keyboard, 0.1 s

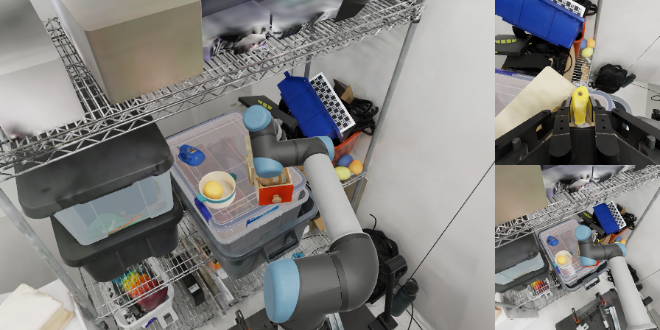R 129 928 906, 36 84 41, 73 2 -68, 24. Camera 1318, 0 74 67, 100 -1 0

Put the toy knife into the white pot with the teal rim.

> a7 r4 s1 q1 x24
